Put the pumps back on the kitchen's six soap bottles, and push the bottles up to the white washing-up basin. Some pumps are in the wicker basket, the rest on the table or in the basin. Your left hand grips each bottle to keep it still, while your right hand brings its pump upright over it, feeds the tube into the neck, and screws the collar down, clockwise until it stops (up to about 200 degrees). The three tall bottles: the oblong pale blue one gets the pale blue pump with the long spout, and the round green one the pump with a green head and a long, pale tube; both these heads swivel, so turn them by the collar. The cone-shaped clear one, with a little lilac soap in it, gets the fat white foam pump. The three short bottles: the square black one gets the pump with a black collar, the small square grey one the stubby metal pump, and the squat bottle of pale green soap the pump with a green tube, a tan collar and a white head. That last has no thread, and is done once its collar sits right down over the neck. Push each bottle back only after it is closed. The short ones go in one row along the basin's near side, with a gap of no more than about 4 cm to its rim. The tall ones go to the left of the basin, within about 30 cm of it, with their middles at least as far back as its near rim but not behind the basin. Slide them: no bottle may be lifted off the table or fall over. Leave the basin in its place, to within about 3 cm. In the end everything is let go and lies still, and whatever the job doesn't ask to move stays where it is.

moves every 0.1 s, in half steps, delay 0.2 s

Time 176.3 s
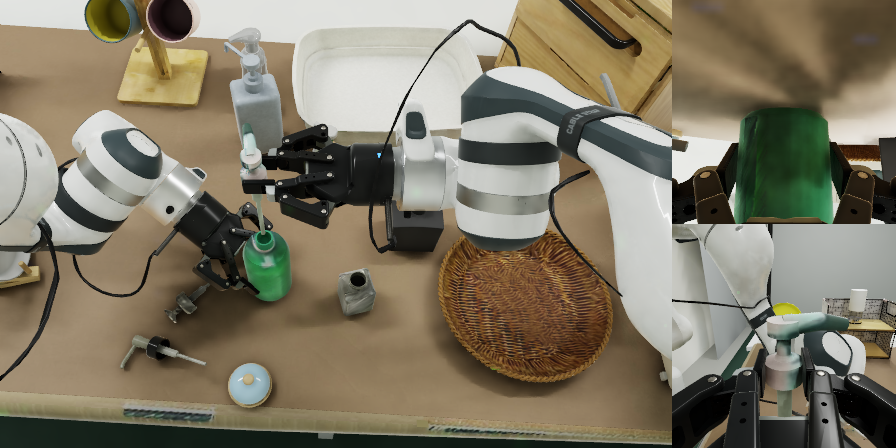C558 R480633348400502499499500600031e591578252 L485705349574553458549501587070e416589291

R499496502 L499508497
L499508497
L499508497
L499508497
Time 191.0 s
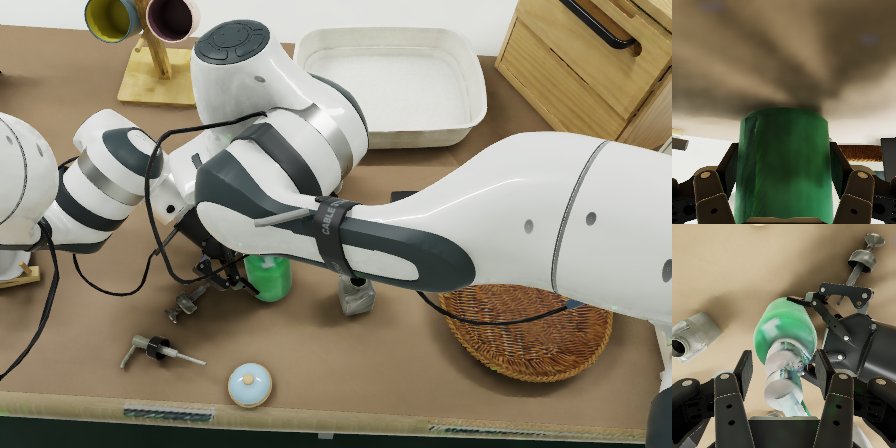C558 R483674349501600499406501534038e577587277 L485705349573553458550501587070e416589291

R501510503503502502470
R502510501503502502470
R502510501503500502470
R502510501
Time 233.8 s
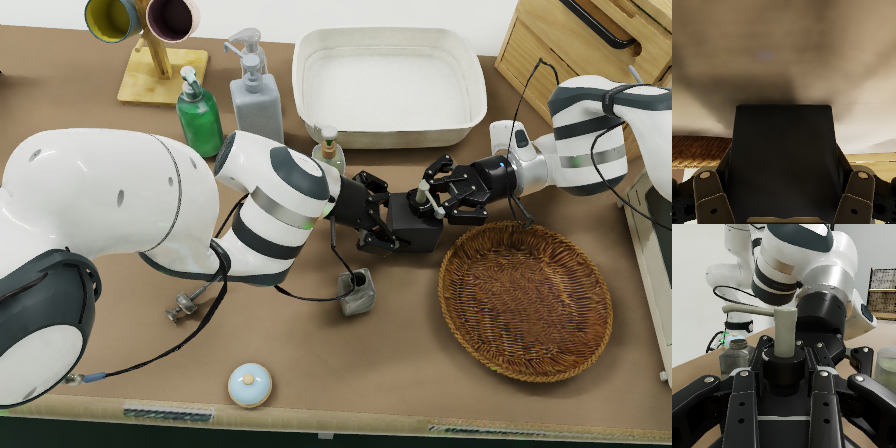C558 R540685372409493460460501592034e617612311 L542705373581559503497500600071e436598297

R496516502
R496516502
R496516502
R496516502
R496516502
R496516502
R493516503
R495516504
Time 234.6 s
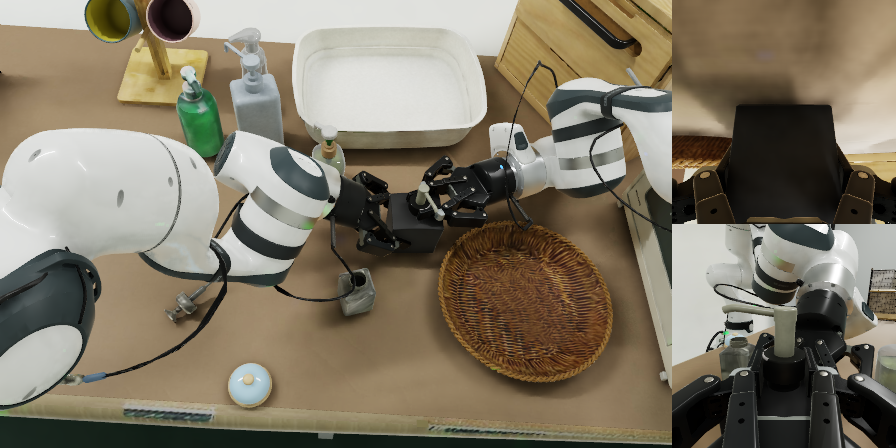C558 R540686372409493460459500591034e617612311 L542705373581559503497500600071e436598297

R495516504
R493516503
R495516504
R495516504
R495516504
R495516504
R493512503499500497520 L499500502
R493506503499500497520 L499498502
R495506504499500497520
R495506504499502497512
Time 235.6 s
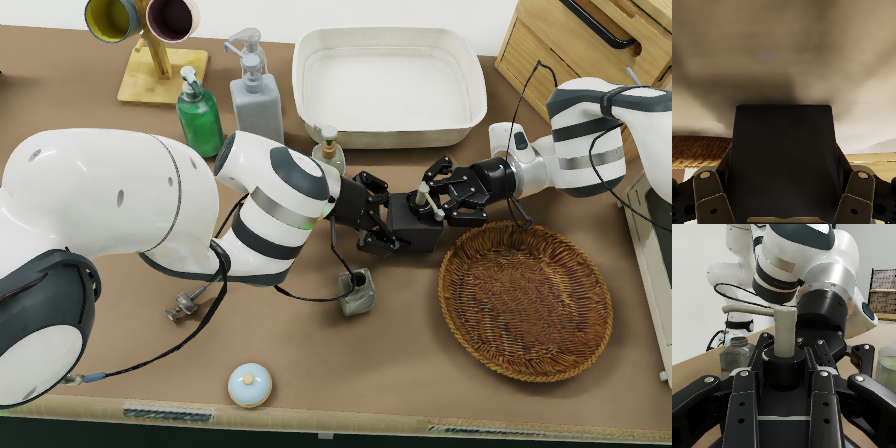C558 R540686372409493459459500591042e617612311 L542705373581559503497500600071e436598297

R498500506
R502496508502504497500
R523488517507506485510
R542480524511508476510
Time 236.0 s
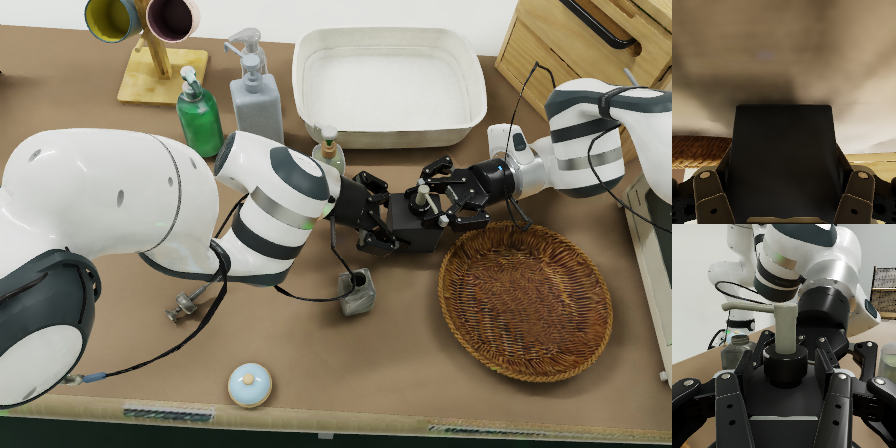C558 R540686371409494459459500591054e617612311 L542705373581559503497500600071e436598297

R549470527521508466509
R550460522530508460500
R534456514538504458500
R517456503542502460500
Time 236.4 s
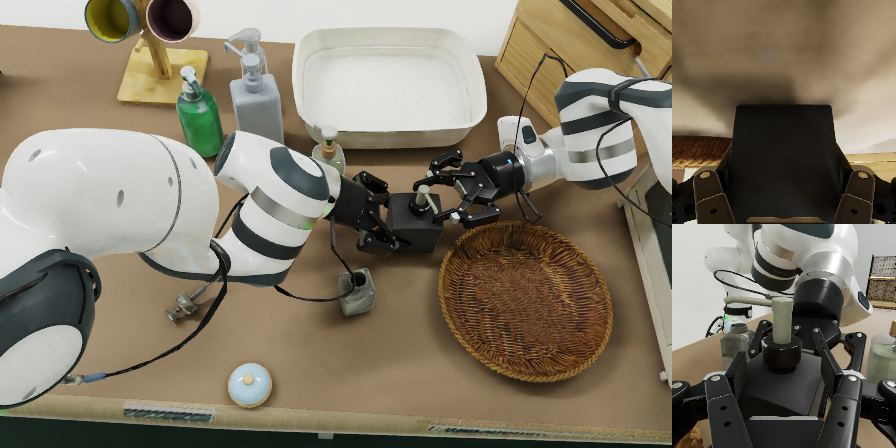C558 R545686375408507460460497592064e616608308 L542705373581559503497500600071e436598297

R504462493545498462500
R498472485547496463500
R497478482547494463506
R498478480546492465506
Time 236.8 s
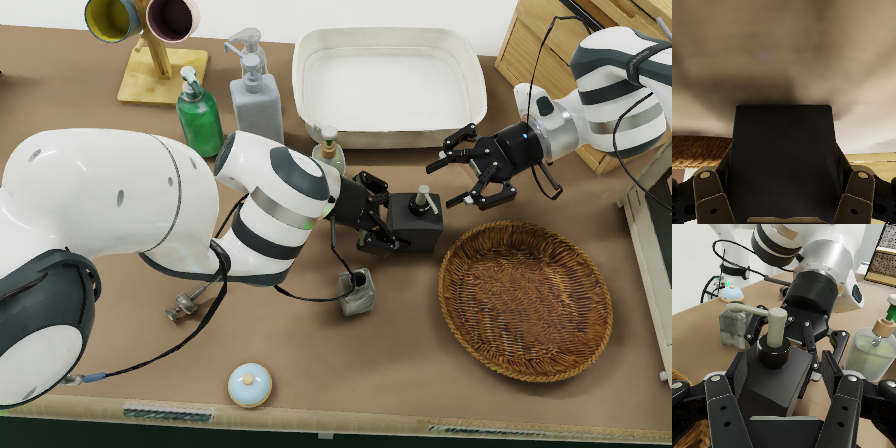C558 R548681378413531462456485589064e612599301 L542705373581559503497500600071e436598297

R501478479546490465506
R503476481546488465500
R505478482543488466500
R503478481543486466500
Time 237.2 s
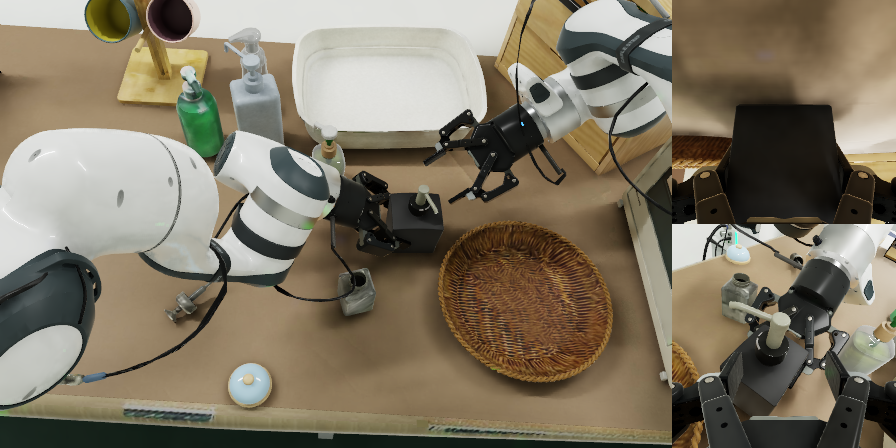C558 R548679378423553466446473580070e607592293 L542705373581559503497500600071e436598297

R501480479543484466500
R497482479541482465500
R493484477540482464500
R490486475539480465500
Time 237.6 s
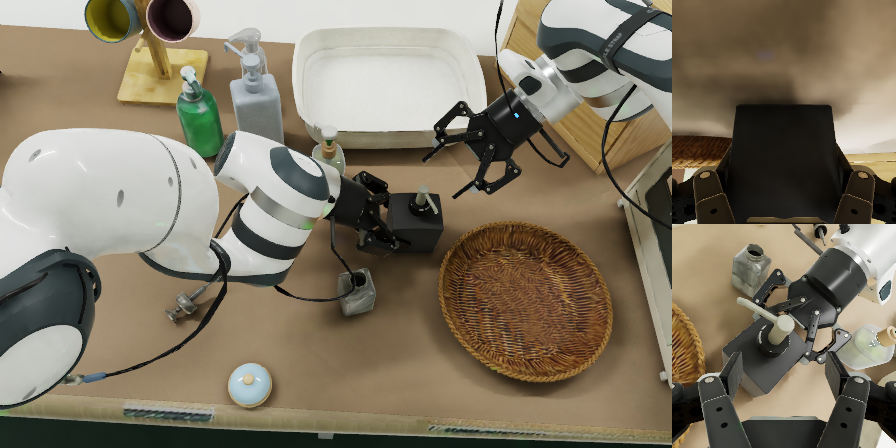C558 R548677378437572471433468567070e601587285 L542705373581559503497500600071e436598297

R490488475537478464500
R490490475537478464500
R492490476535478463500
R492490476532476464500
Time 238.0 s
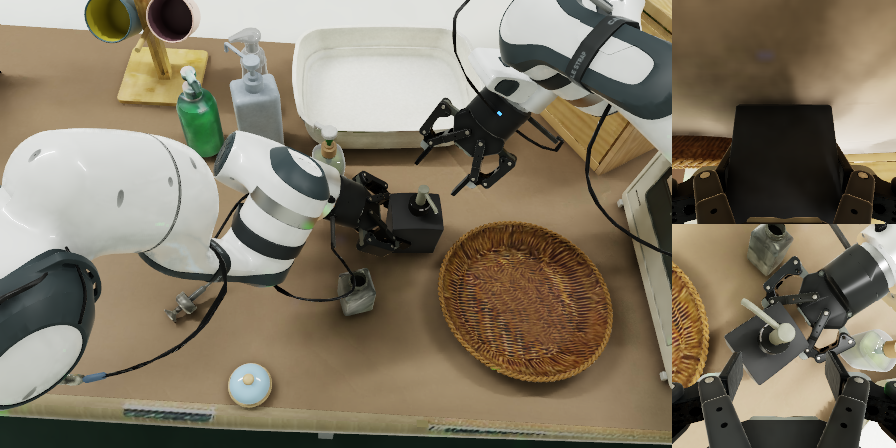C558 R546675377455587478420471552070e597584278 L542705373581559503497500600071e436598297

R493488477531476463500
R492488479531476463500
R494488480529476462500
R492488479526478462500
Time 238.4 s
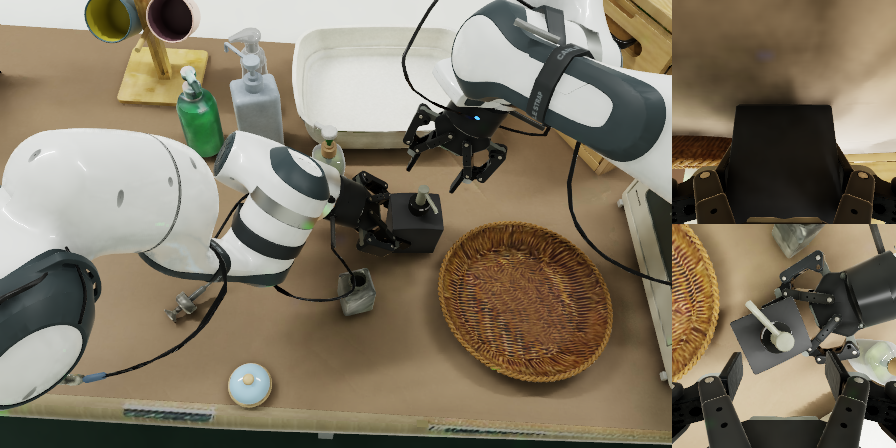C558 R544674376475596487408481533070e593582272 L542705373581559503497500600071e436598297

R491490480522482464500
R493490481520484468500
R496494483515492481500
R500496486509500489500
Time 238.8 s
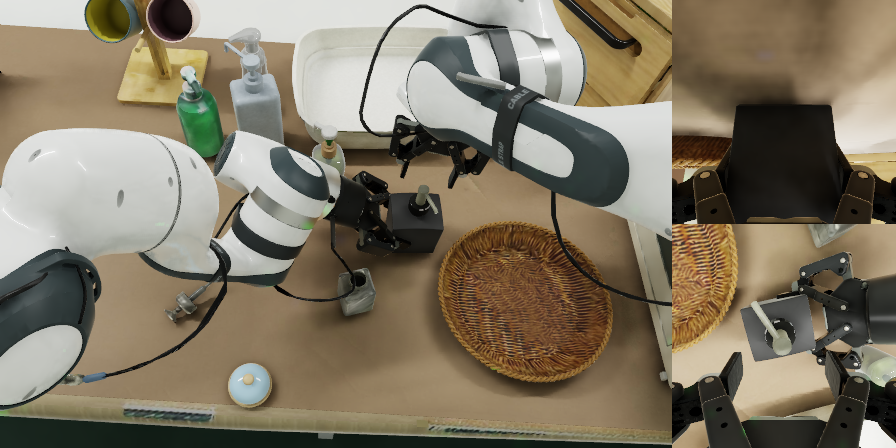C558 R543673375496600495401497516070e591581269 L542705373581559503497500600071e436598297

R505498489507506497500
R506498490506510499500
R505498489504510500500
R505498489504510500500
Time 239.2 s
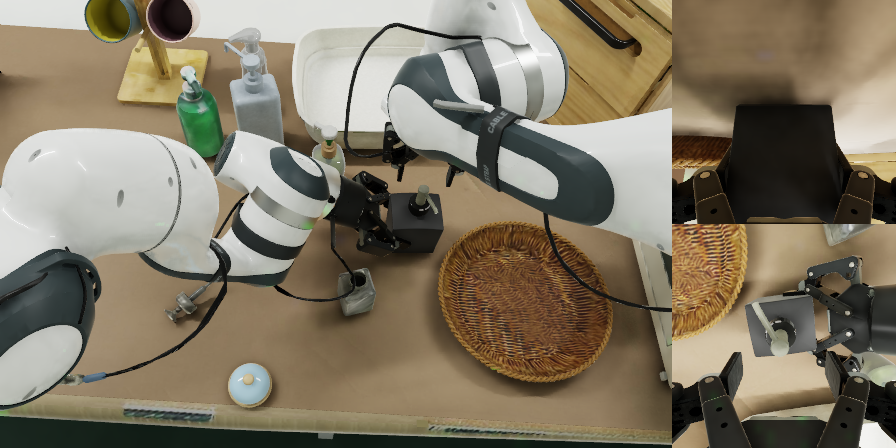C558 R542672374500600498401501512070e590581268 L542705373581559503497500600071e436598297

R505498489504508500500
R504498490503506499500
R500498493
R498498496
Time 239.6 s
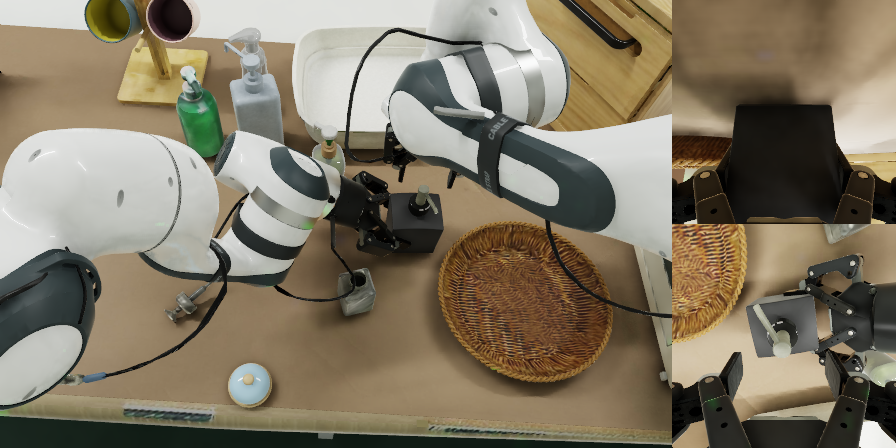C558 R543672373501600500401501515070e590581266 L542705373581559503497500600071e436598297

hold
R496500502
R496502502
R496502502
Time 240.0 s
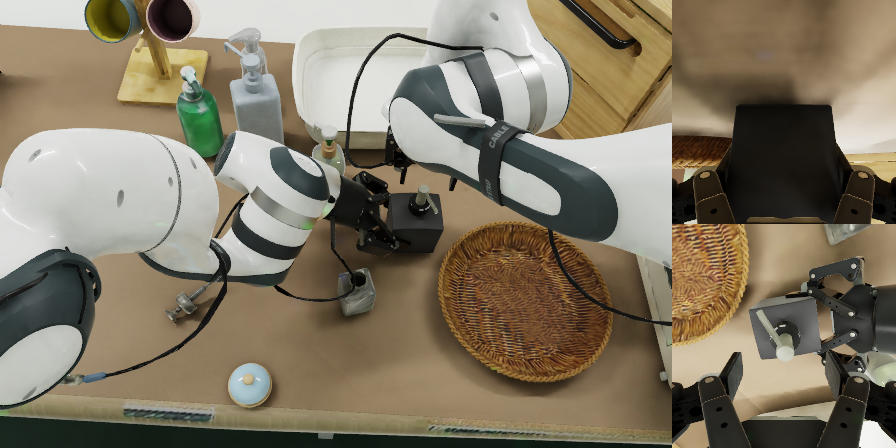C558 R543672373501600500401501516070e590580265 L542705373581559503497500600071e436598297

R496502502
R494502501
R494502501
R496502502
R496502502
R498502503
R498500503
R498500503
R498498503
R498498503
R498498503
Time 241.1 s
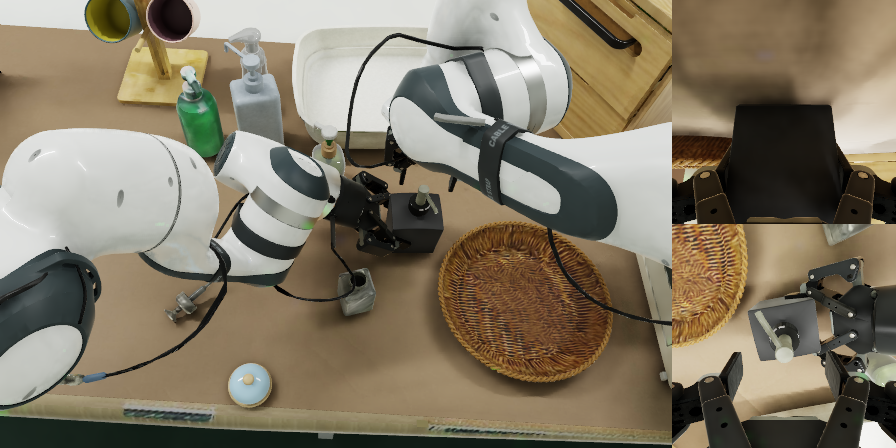C558 R543673373501600500401501517070e590580265 L542705373581559503497500600071e436598297

R498496503
R498516503502498501490
R498538503500498500490
R500554500500498500491
R502562497
R506558494
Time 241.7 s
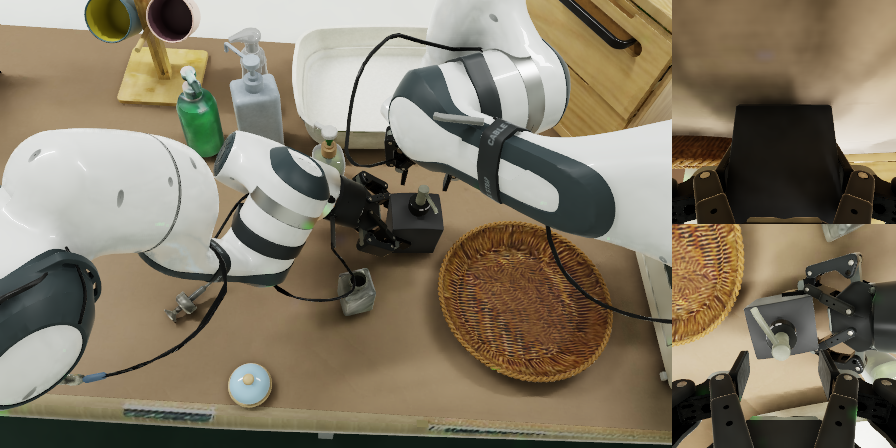C558 R542675374500600500401500517060e590581267 L542705373581559503497500600071e436598297

R507548493
R507532493
R507524493
R507522493
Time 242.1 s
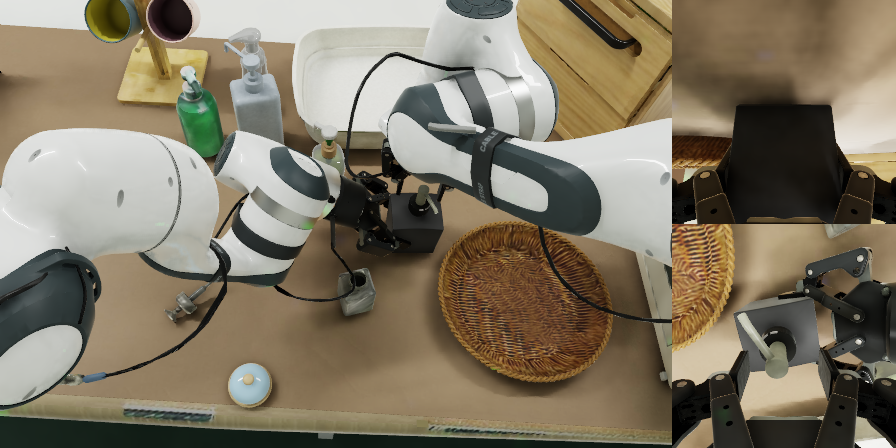C558 R542682374498600499401498517060e590581269 L542705373581559503497500600071e436598297

R508524491
R510526492
R510526492
R510522492
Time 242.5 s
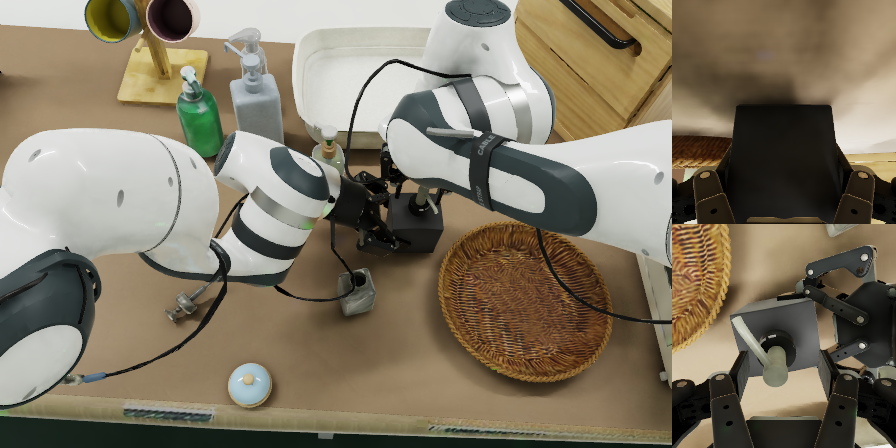C558 R541684374498600499401498517060e590582270 L542705373581559503497500600071e436598297

R510520492503498495500
R510514492503498495500
R510510492503498495500
R510508492502498494460
